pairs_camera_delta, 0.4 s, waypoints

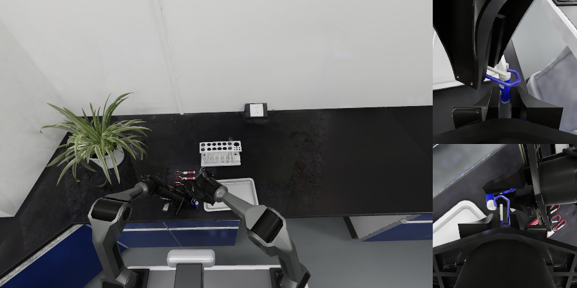R -90 233 869, -20 46 87, -82 -56 11, 13. L -103 287 902, 77 52 38, -16 73 -67, 12. Camera 921, -3 -63 -77

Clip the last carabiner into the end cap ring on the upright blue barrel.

R: position x=+6 y=+2 z=+8 rotation rx=-0.8 ry=+1.1 rz=+0.0 grip=-13 | L: grip=-12
